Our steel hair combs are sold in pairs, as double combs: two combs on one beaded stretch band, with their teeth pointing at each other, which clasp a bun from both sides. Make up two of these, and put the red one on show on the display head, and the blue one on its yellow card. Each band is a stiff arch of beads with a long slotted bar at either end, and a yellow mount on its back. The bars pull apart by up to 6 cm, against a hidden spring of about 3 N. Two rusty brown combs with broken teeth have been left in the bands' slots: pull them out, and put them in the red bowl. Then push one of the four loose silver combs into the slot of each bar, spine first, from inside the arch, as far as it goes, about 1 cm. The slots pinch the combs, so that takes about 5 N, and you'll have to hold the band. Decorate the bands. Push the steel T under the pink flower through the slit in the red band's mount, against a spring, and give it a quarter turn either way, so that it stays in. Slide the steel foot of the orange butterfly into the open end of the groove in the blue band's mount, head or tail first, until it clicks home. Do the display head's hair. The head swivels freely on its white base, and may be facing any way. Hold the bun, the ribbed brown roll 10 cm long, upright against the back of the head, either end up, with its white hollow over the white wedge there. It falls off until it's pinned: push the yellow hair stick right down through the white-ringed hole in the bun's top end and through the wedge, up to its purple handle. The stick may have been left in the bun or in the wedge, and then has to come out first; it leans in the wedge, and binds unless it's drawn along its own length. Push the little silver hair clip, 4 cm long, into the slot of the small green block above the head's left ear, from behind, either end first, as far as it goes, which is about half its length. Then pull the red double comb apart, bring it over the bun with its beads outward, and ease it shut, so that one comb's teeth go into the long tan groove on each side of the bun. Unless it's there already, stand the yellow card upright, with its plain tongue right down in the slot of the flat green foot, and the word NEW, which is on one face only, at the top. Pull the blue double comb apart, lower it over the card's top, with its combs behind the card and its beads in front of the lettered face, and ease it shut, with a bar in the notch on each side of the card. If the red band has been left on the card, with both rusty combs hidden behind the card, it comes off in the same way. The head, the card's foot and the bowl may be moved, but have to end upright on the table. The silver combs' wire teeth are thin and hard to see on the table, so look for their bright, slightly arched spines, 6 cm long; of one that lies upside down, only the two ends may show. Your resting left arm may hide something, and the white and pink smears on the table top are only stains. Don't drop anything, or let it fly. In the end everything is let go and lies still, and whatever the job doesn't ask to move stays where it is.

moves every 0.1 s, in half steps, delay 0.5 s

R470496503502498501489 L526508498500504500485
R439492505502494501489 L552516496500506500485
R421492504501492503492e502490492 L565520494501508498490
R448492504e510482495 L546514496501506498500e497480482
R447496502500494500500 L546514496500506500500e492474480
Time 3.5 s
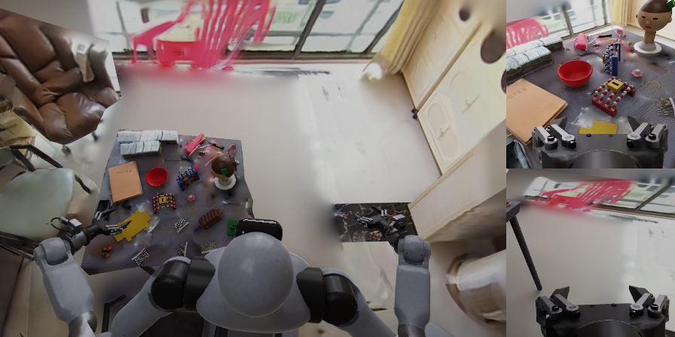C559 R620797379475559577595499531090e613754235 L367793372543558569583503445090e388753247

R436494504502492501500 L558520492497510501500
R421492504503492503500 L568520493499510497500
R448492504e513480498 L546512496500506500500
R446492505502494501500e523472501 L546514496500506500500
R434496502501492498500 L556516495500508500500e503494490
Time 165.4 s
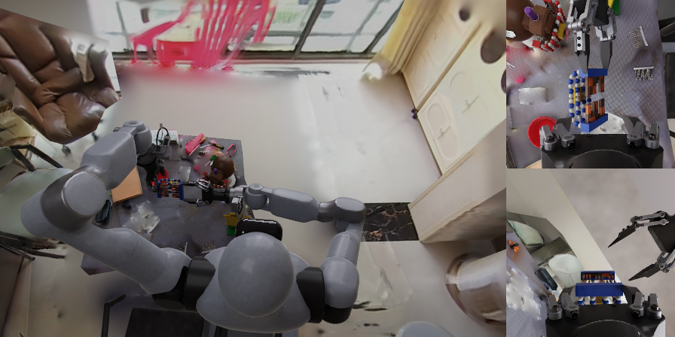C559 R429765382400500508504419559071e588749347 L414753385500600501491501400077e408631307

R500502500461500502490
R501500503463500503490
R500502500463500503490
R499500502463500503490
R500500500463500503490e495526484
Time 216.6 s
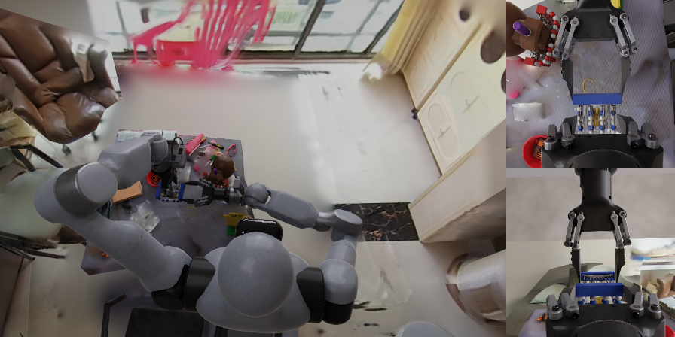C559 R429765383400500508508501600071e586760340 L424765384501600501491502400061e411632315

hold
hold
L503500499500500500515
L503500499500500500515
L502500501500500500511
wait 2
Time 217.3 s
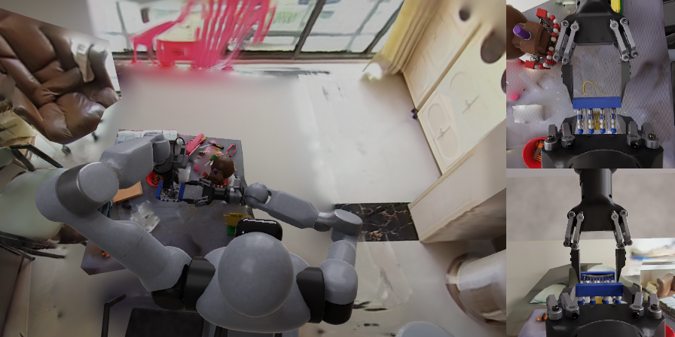C559 R429765383400500508508501600071e586760340 L426765384501600501490501400061e411632315

hold
hold
L496470499
L494442498
L470454490
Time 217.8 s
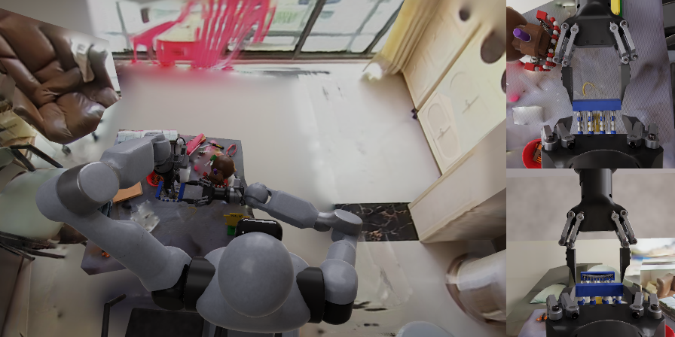C559 R429765383400500508508501600071e586760340 L426765384502600501490501400074e411632313

L445484476
L434500464
L437504462
L437508462
L437512462
L458510476
L459516476500498500460
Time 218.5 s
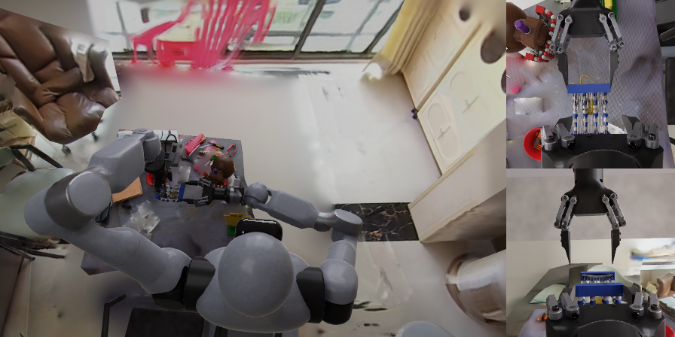C559 R429765383400500508508501600071e586760340 L417758380501600501490502401074e409631306

L449524471500500500460
L440528464498500499460
L460520474500498500476
L461522477500498500488
L451528471
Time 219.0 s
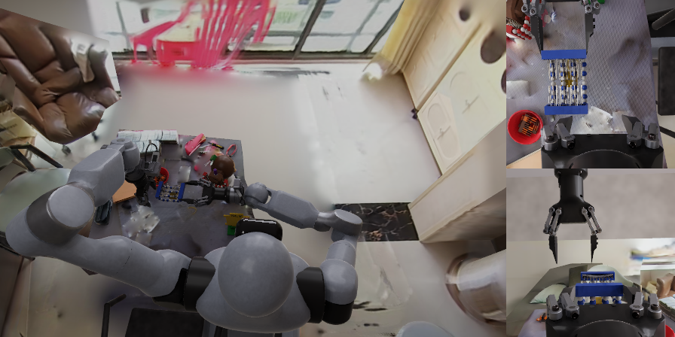C559 R429765383400500508508501600071e586760340 L404760373501600502490502400064e404632298

L444536467
L459524478
L459524476
L449528475
L444536467
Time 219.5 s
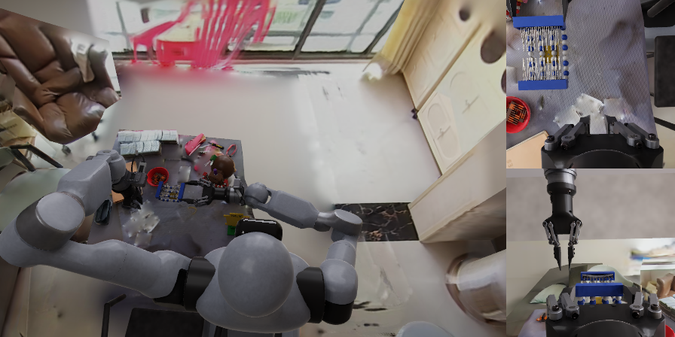C559 R429765383400500508508501600071e586760340 L391767365501600501490501401021e400635295

L459524476
L459526478
L449532475
L444538467
L461526479
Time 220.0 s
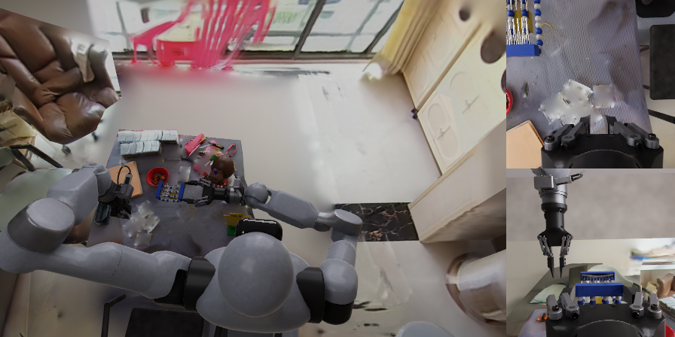C559 R429765383400500508508501600071e586760340 L379774359501600501490501401021e395638294

L463530479
L455538477
L449546469e479522512
L463532477e488514511
L464536476
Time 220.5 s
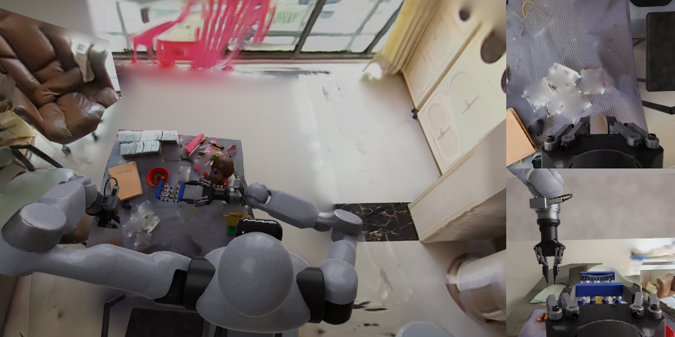C559 R429765383400500508508501600071e586760340 L368782353501600501491501400021e390642294

L459544476
L455552470
L466536481
L472530482499498502500
L473528485
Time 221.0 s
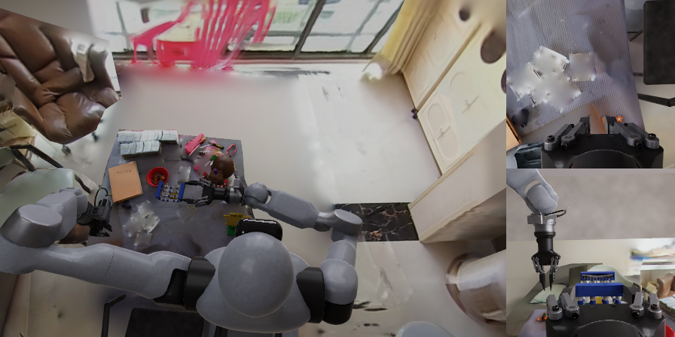C559 R429765383400500508508501600071e586760340 L357790348501600502490502400021e385647295

L477530482
L481524487
L485518489
L487514489
L488512492
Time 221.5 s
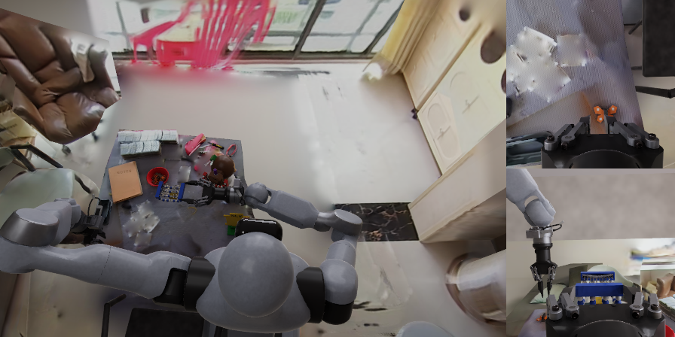C559 R429765383400500508508501600071e586760340 L349800343500600501491501400021e381653296

L490512492
L492512493
L492512491
L494510494
L496506494
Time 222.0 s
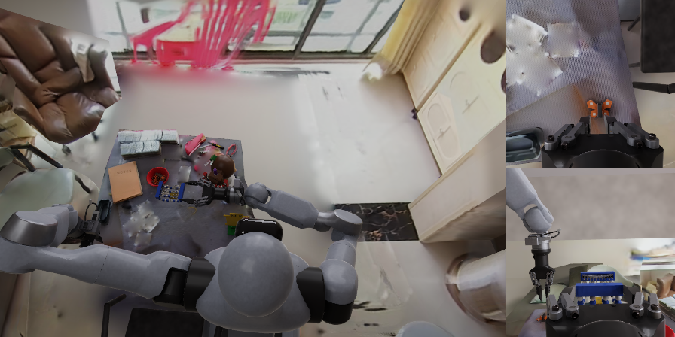C559 R429765383400500508508501600071e586760340 L345804341500600501491501400021e378657297

L499504497
L499502496
hold
hold
hold
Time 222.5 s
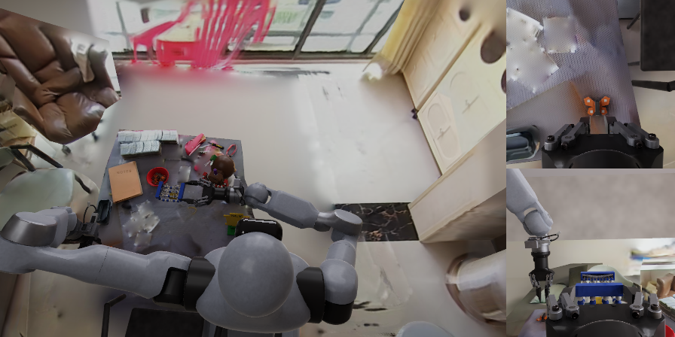C559 R429765383400500508508501600071e587761339 L343806341500600501491501400021e377659297

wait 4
R506500500489504503490 L500526500
R511498499481508506490 L499548502
R513500498482508505490 L502552501
R511500499487506502490 L499532504500498500500
R512496502482506505490 L499524504
R515498501477508507490 L499524502
R513500500479508506490 L500524500
R507500498489504503490 L497512501
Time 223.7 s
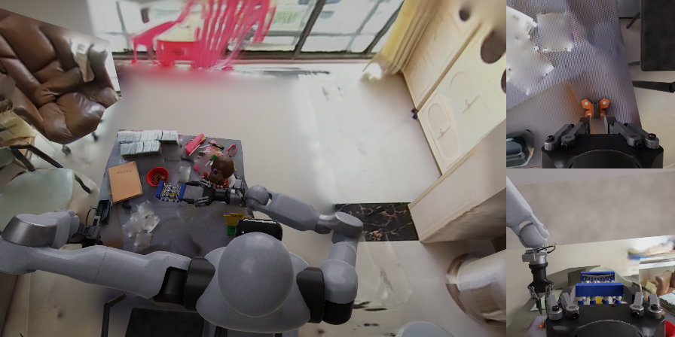C559 R431765382401498512512512599071e588763337 L344814340500600501491501400021e374663298

R510498501484506505490 L497506503
R516498503475508506490 L497506503
R515502499477508505490 L499508502
R515498499479508508490e505524466 L500504500500500500479
R515498499476508509490e502528463 L497500501500500500479
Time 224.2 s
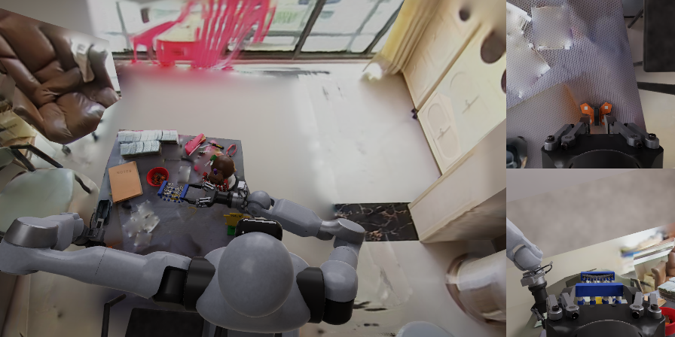C559 R433764382402496517516527595071e589766332 L344819340501600501492501400021e372668299

R515500501477508507490 L497500501500500500489
R509498499489504503490 L497500501499500502493
R504498499 L500500500500500500493
L502500501500500500493
R504502501
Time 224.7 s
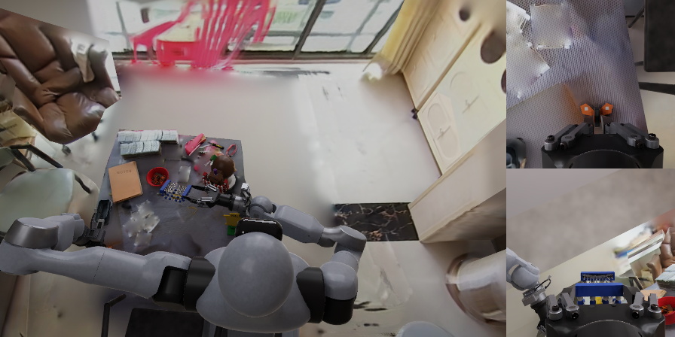C559 R436764382404494526520548585071e590770326 L343820340500600501492501400007e371669299

R504502501
R504502501
hold
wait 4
R508500501485504506490
R515498501471508512490
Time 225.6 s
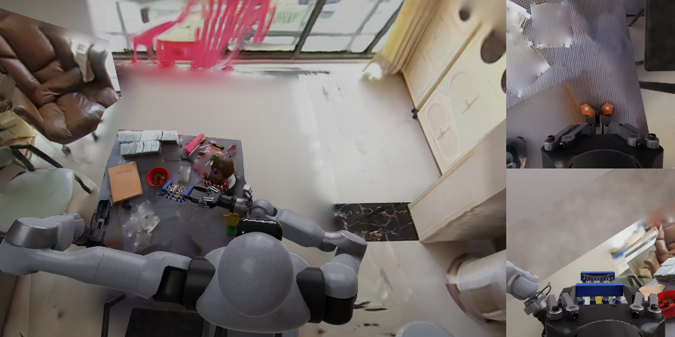C559 R437763382404494528521552583071e591773322 L343820340500600501492501400007e371669299

R516500497468510513490 L504470501
R516496497471508512490 L508440502501498498493
R511496497478506510490 L503442503
R511496499482506509490e496520467 L525458508506492494493
R511498497477506511490 L550462514508488488493
R511496497477506511490 L551460517510488489493
R509494497480506510490 L555462518510488489493
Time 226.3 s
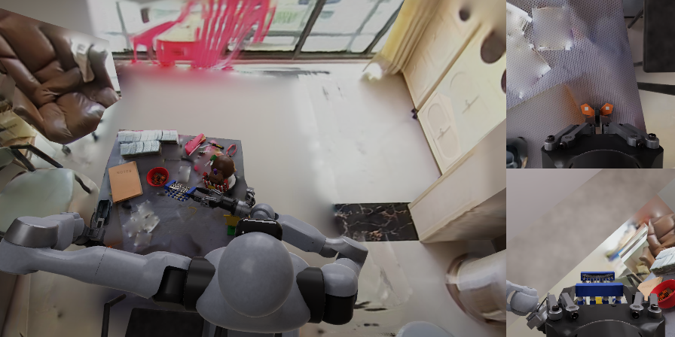C559 R440763382407494535521571568071e591776317 L344815341501600501493501400008e373666298

R511494499480506510490 L560466517509486486493
R511496497479506512490 L563464521511486487493
R507498498487504508490 L538478512507492492493e516478495
R507500498487504506490 L540478513505492491493e516480497
R512498502482506511490 L554472516506488487493
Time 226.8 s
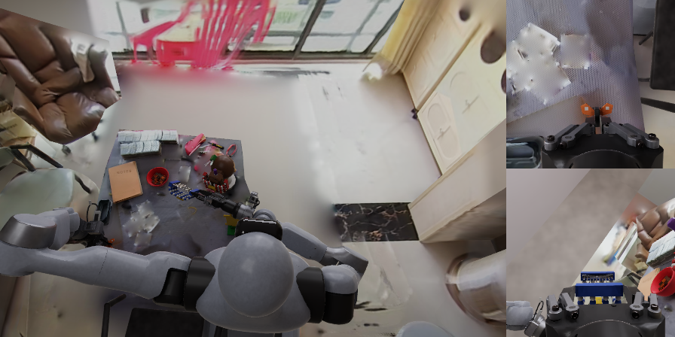C559 R443763382409493542518584552071e591780309 L354804344508599508503508400008e378656295

R513496500479508512490 L560464522509486484493
R507498498487504506490 L538476512506492489493
R505494497487504508490 L539478511505492491493
R510496501482506511490e487514468 L553470517507488485493
R509498497481506513490 L561464520508486484493
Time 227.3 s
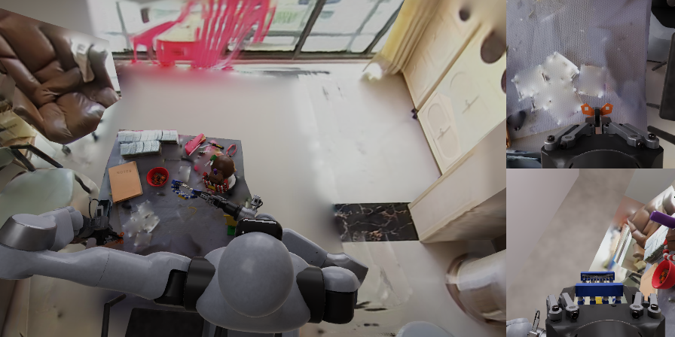C559 R446763382412493547512592537071e590782304 L367797349517597516515514402008e382650292

R505496497489504509490 L538478512506492489493
R507496498487504508490 L539478511504492489493
R510494501481506513490 L551470517505488485493
R511496499480506515490 L560462522508488484493
R505496497489504509490 L539476515505492491493
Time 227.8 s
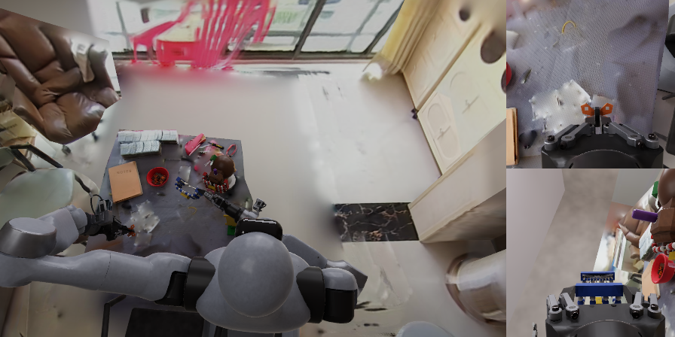C559 R449763382415493553506597522071e589785297 L380789353527593525527517405008e386646288

R507496498489504509490 L540478513505492491493
R509496499483504513490 L553468519507488485493
R511498499479506514490 L560462522508488484493
R506496500487504508490 L538476512506494489493
R507494498488504511490 L540476513506492489493
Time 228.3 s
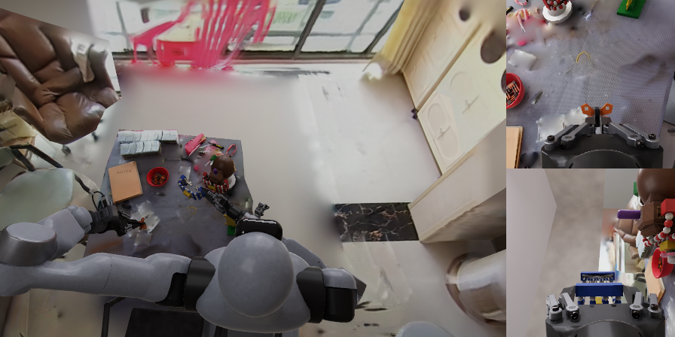C559 R451763382418494557499600508071e587787291 L391783357534589531537517409008e388644284

R510498501483506513490 L553470519505488485493
R511498499480506515490 L560464522506488483493
R506496500488504511490 L540476513506494489493
R506496500488504511490 L540476513504494489493
R508496501483506513490 L551468519506488483493
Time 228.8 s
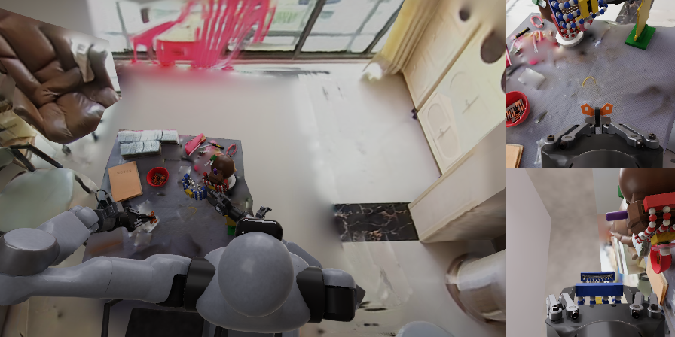C559 R454763383421495561489599494071e586788286 L403776361541583539548516414008e391642280

R511496499482506515490 L561462520506488481493
R507496498488504511490 L540478513504494489493
R508498501488504511490 L539476515504496489493
R511496499483506513490 L550468521505490485493
R513498500480506515490 L563462521504490480493
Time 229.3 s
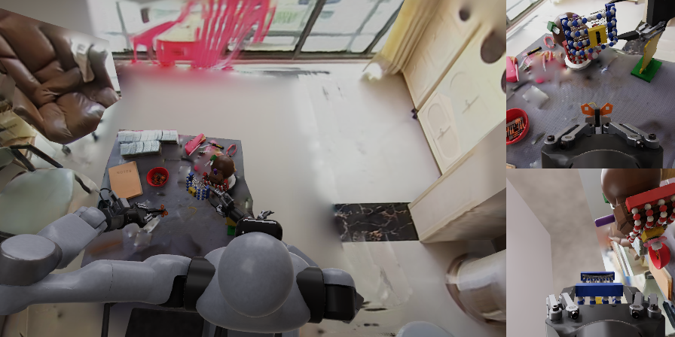C559 R457764383425496566478595480071e583789280 L416768366548575546558512420008e392641277

R505494497488504511490 L541476511504494489493
R508498501488504511490 L537482514503496490493
R508498501483504513490e499500491 L542482520502494486493
R510498501486506512490e500500494 L544482519504494487493
R505494497491504510490 L533488515503496490493
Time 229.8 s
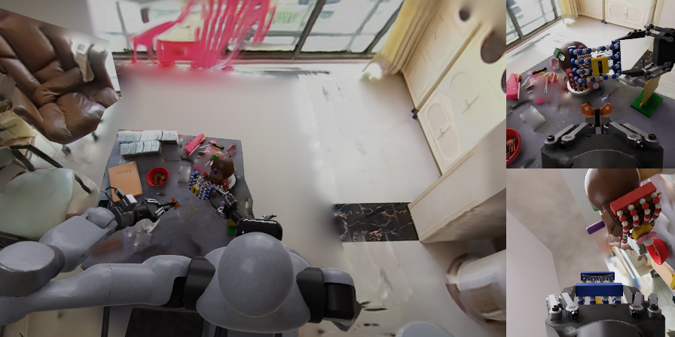C559 R459764382428498569466588467071e581790274 L429761370554566553566506425008e392642273

R501498496494502504490 L525498513
L518506516
L515510513
Re512498514 L511510510
Re513498517 L510508508
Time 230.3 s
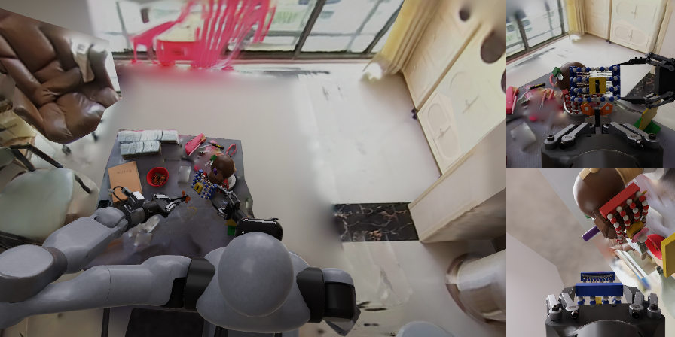C559 R462764383431500573457580459071e579790272 L438757373557559556570501428008e390644273

L510508508
L510506508
L508506507
L504504506
L501502503
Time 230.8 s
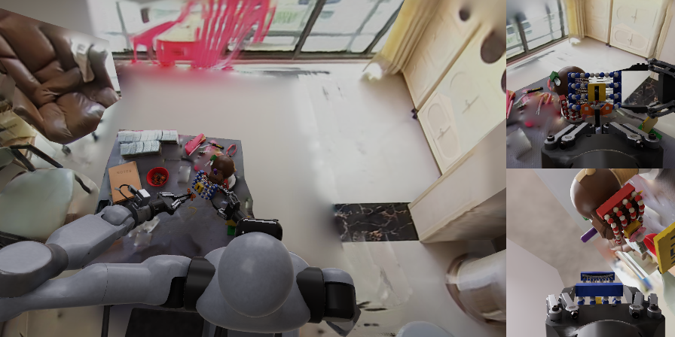C559 R462764383432501573456580458071e580790272 L441759377558559557570501428008e387646276

Re508498509
Re508498509
hold
hold
hold
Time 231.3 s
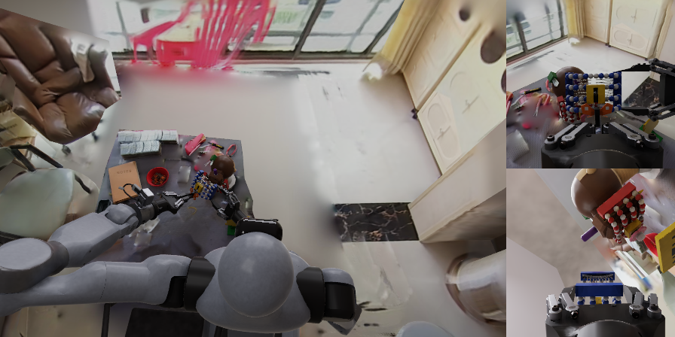C559 R462764383431500573456580459071e581790273 L443760378558559557570500428008e385648277

hold
L503500505
L504498506
L504498506
L504498506499500502493
L506494506
L508490507
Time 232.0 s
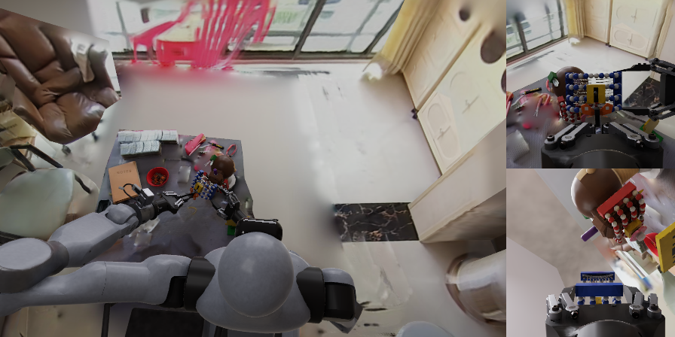C559 R462764383431500573456580459071e582790274 L443760378558559557570501428008e385648278

L507488504
L507488504
L505490504
L504494501
hold
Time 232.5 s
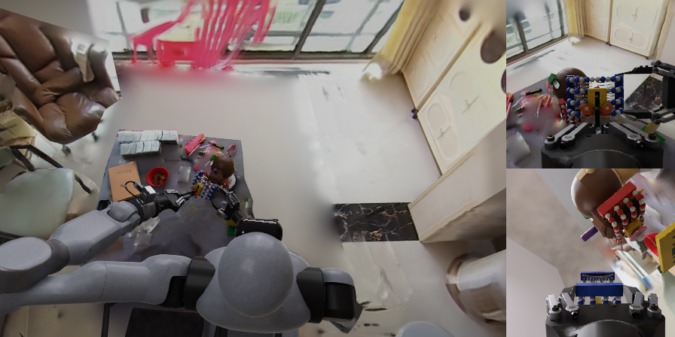C559 R462764383431500573456580459071e582790274 L444759380557560556570501428008e385648278

hold
hold
L503492503
L505488504
L506486506
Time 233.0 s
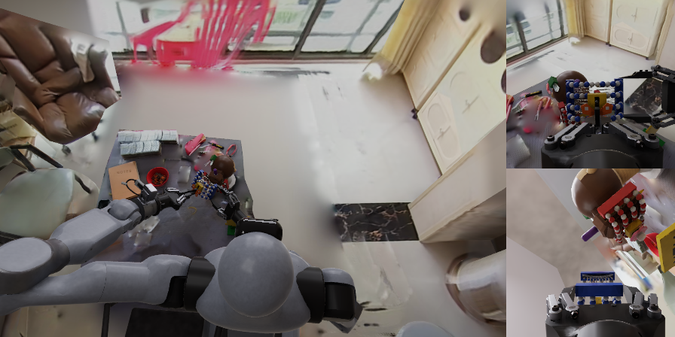C559 R462764383432500573456580459071e582790274 L445758380557559556570501428008e385648277

L508488507
L510486508
L508484507
L505490504
hold
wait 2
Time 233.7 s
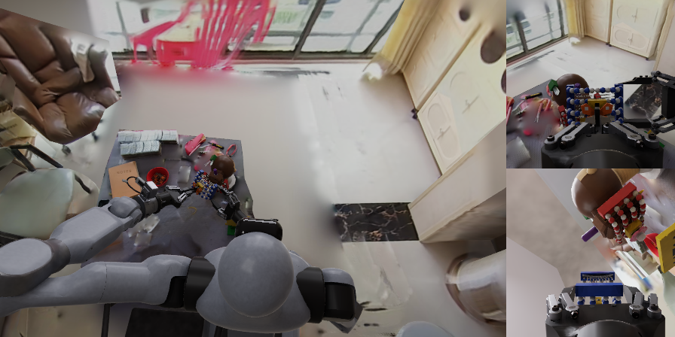C559 R462764383432500573456580459071e582790274 L447755382557560556570501428008e385647277

L502498501502500501514
L502498501502500501513
L500498500500500500510
L498500499
hold
hold
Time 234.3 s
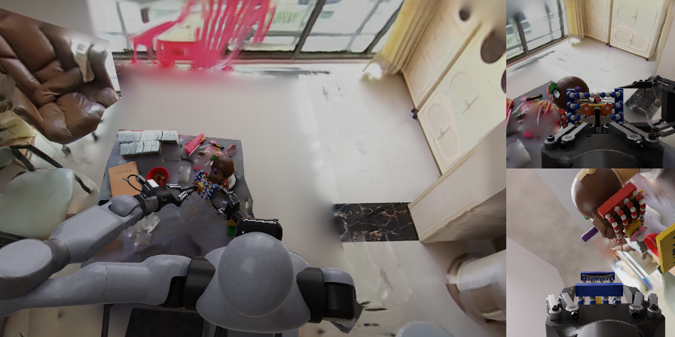C559 R462764383432500573456580459071e582790274 L447754382557560557570501428009e386647276

hold
L485492487504502501500
L473482474508502502500
R519496494509488497490 L476502477518504510500
R539492485520476492490 L491524482527506515500
R557494493523476487490 L500534481527508515500
R554492490523476487490 L502536482527508515500
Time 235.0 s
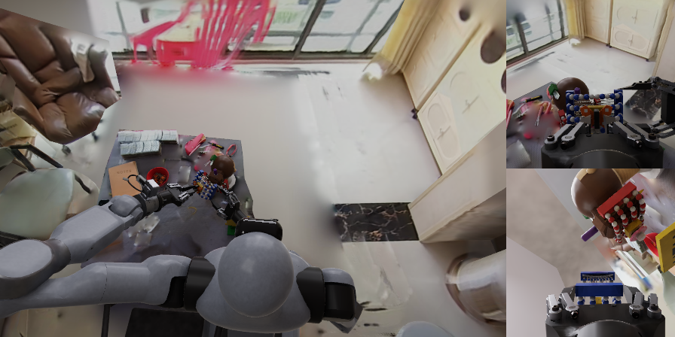C559 R462764383431500573456580459071e584789274 L447753381558559557569502428019e386647275

R552496490525474487490 L499536483529508516500
R552500490525474489490 L500536481527508513500
R554506495523476489490 L502536482527508513500
R553508492523476489490 L504534482529508516500
R552510494523476489490 L508528484529508516500e460556506
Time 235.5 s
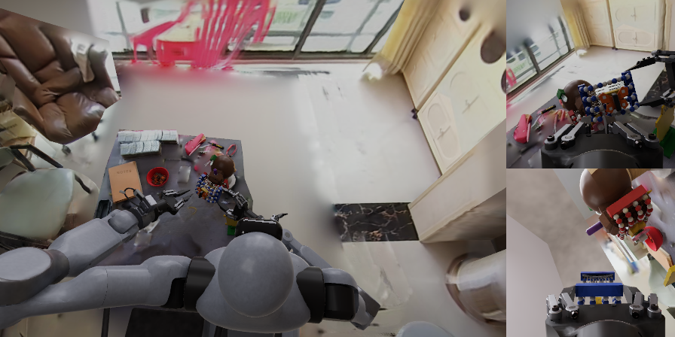C559 R470762378418496558469588463071e598782277 L442756378553552567562530427019e386648273

R552514494523476489490 L509526484527508513500e461556508
R554518495525476489490 L513522485529508514540
R554522495523476489490 L514522483529506516540
R552524494523478489490e569394579 L520516483529508516540
R551528492523476487490 L525514483529508516537
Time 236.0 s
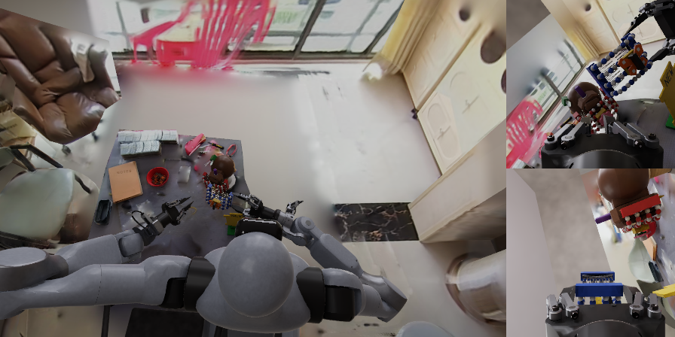C559 R481763373406494534486596477071e615768283 L443764374552540575548559435019e377658277

R533526496513484487490 L526512483529508516526
R511514504502496494490e515454532 L531512483529508516513
Re509474518 L533510482529508516500
R504502501 L538508479529510516500
R503498503 L540504480529510516500
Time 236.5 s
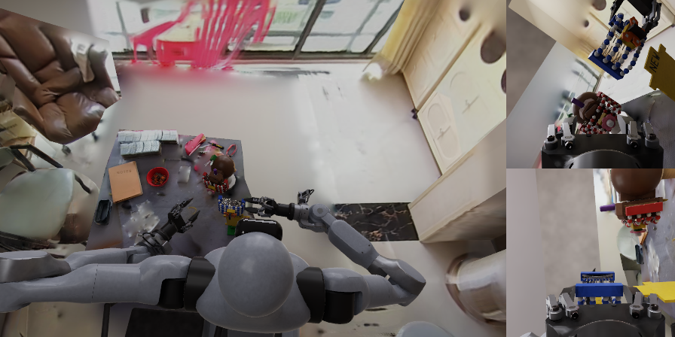C559 R494767369401497510497600498071e625754294 L448768371553525581532582453074e369672282

R503498503 L540504481529508516500
R503498505e507474517 L540504481529508516500
R503498505e508470520 L537504483525508513500
R504500501 L525504487516506508500
R503500503 L520504498509504505500
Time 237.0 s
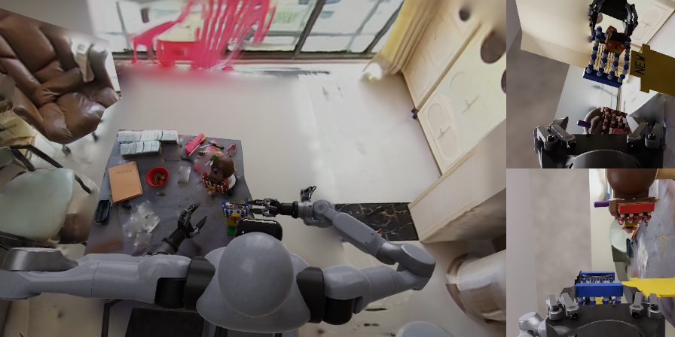C559 R495769368400500507500600498071e630742302 L457769366557511581515596477087e365687288

R503498505 L518502504507502504500
R503496505e504478514 L519498506506502502500
R503496503e505474518 L516498508504502501500
R503500503 L515498507506502502500
L513500504506502502500
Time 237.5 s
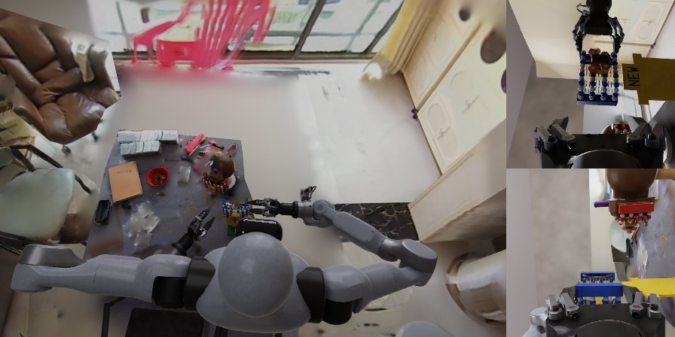C559 R495770368400500507500600498071e631739304 L465769364561502579504600495087e363698293

R501498503 L513500504503502503500
R501498503e503482511 L511500504
R501496503e503482511 L508496502
R503498503 L504496499
R503498503 L504498499
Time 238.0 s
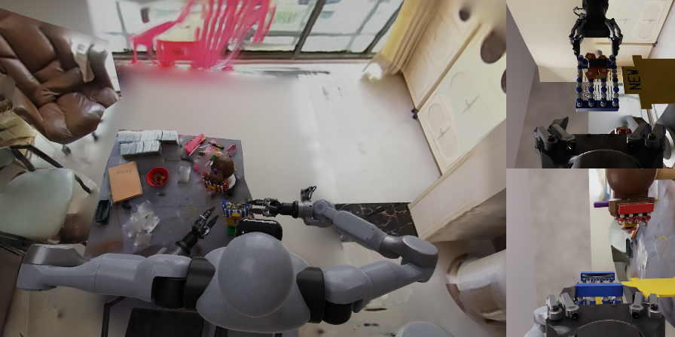C559 R495769368400500507500600498071e631736306 L468769366562499578502600500087e363702295

R503498503 L504498499
R503498503 L503498499
R503498503
L503498499
L503498499
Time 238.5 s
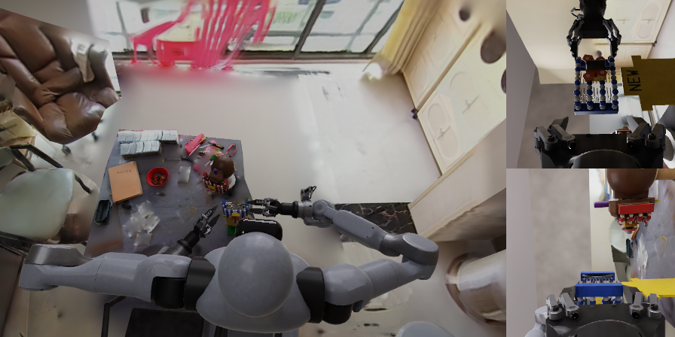C559 R495769369400500508499600498071e631734308 L470769366562500578500600500087e363704295

L503498497
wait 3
L515498513
L526498530
L520494523
L510494514
Re501480515 L508500513
Re501476517 L508500513
L505500510
L500502506500500500468
L499502504500500500468
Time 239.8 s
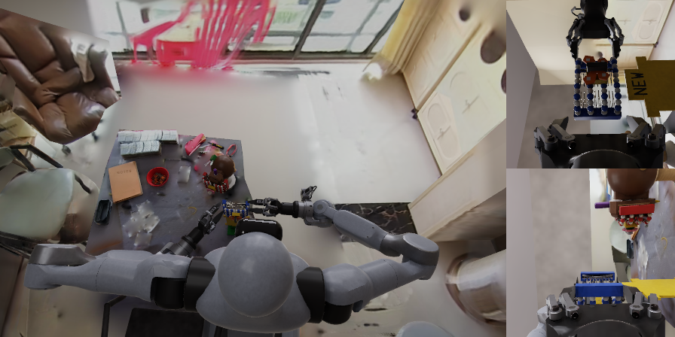C559 R496769369400500508499600498071e631734308 L473769370563499578501600500087e363707296

L499502502500500500477
L499500502500500500485
L499500502500500500485
L499500502500500500485
R509500499 L489500503
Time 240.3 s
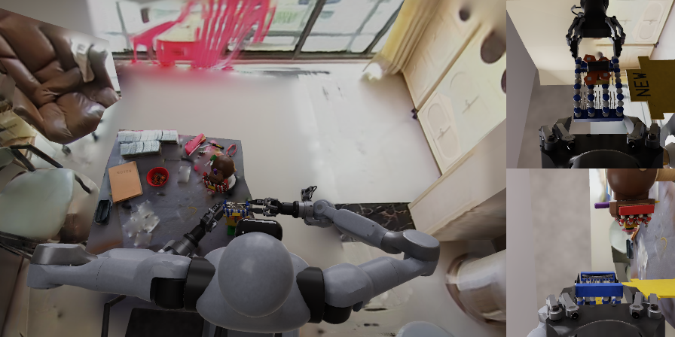C559 R496769369400500508499600499071e632731310 L475769372563499578501600500071e363708297

R517500499 L480500504
R523500501 L475500505
R515500501e505478504 L484502503
R513500500e504476506 L489502503
R515500501501500498490 L486500504503498499490
R516500501 L482502503
R517500499 L480502502
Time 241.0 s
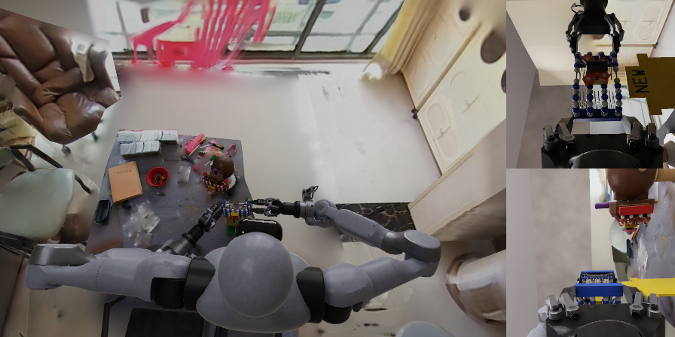C559 R498769369400500508499600498071e632730309 L472769372563499577501600500071e363707296

R517502499 L480502504
R513502500e503484503 L486502504
R506500500e501486504 L493500502
L495500503
L495500503
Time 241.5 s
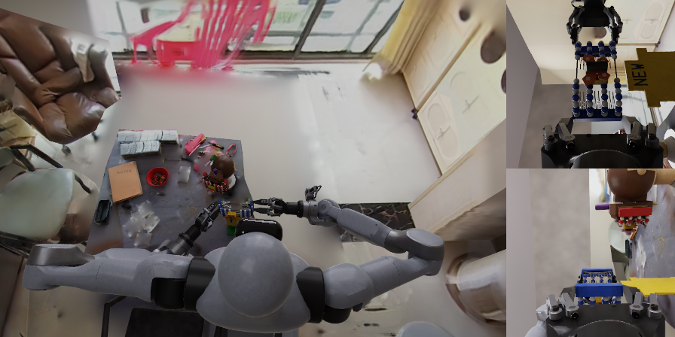C559 R500769369400500508500600499071e633726309 L470769372563498578502600501071e363705296

L495500503
L495500503
L495500503
L495500503
hold
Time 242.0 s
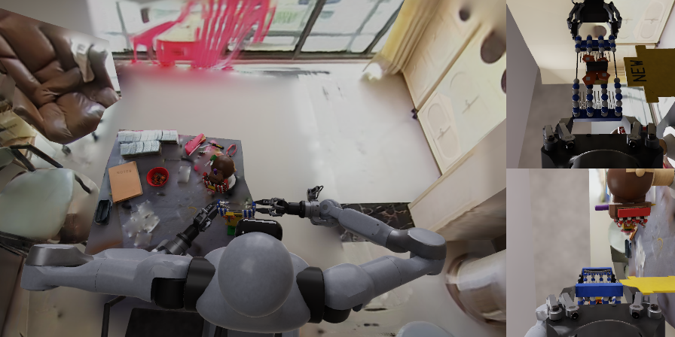C559 R502769369400500508500600499071e633725309 L468769372563498578502600501071e363705296

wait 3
R500510500 L498508499
R500518500 L498516499
R499532497 L499532497
R499542497 L501542496
R499548497e488510523 L501546496
R499546497e487508525 L501546498
R499556496 L501556496
R499566496 L502566494
R498574493 L502574492
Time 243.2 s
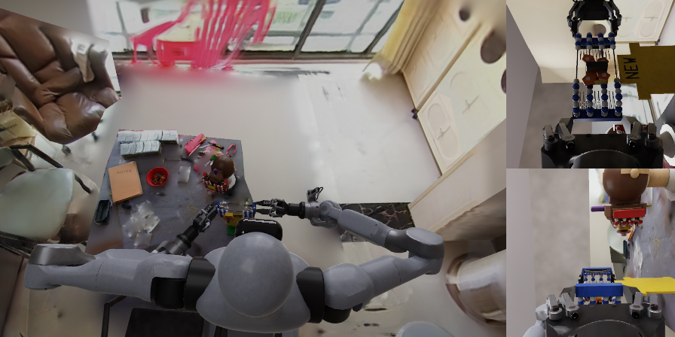C559 R502774369400500508500600499071e632727311 L468774373562498578502600502071e363709297

R497570495 L502570492
R499546496 L502546494
R499538496 L501536496
R499538497 L503538497
R499538496e483514520 L504540495
